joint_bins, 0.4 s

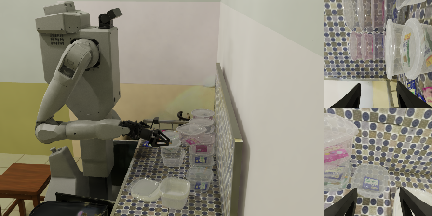R joints 31 -6 -3 125 0 -23 1, 455 -251 263, 95 0 -31, 4 -99 10, 54. L joints -41 27 -23 -105 -70 23 -36, 292 185 127, 100 -8 0, 0 0 -100, 46. Camera 599 -1747 996, -11 93 -34, 99 11 0

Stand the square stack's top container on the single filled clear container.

134 87 146 119 194 177 116 95 128 128 128 128 128 128 128 131
